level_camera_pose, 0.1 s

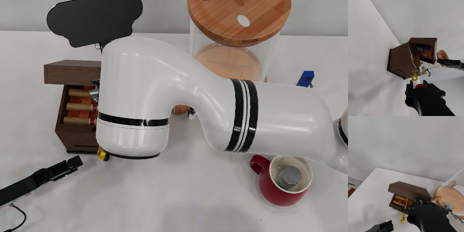R -82 539 328, -15 82 56, 97 1 25, 14. L -182 661 225, 78 29 55, 40 -91 -10, 40. Camera 768, 0 90 44, 100 0 0
R480635332485582556597501525014 L454665306578529555540409490040

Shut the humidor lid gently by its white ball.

R479641325485585550596500528000 L454665306578529555540409491040
